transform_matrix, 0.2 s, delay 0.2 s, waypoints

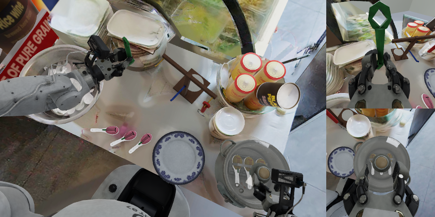R 367 -294 206, 67 24 -70, 34 -94 0, 71. L 501 304 248, 91 -38 -17, -38 -92 0, 15. Camera 240 13 891, 23 13 -96, 49 -87 0
right matrix: 0.660 0.344 0.669 0.367 0.241 -0.939 0.245 -0.294 0.712 0.000 -0.702 0.206; gripper: 0.071
left matrix: 0.160 -0.381 0.911 0.501 -0.063 -0.925 -0.376 0.304 0.985 0.003 -0.172 0.248; gripper: 0.015

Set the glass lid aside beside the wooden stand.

right matrix: 0.663 0.341 0.667 0.375 0.243 -0.940 0.239 -0.293 0.708 0.003 -0.706 0.193; gripper: 0.072
left matrix: 0.160 -0.380 0.911 0.501 -0.061 -0.925 -0.376 0.304 0.985 0.004 -0.171 0.248; gripper: 0.000
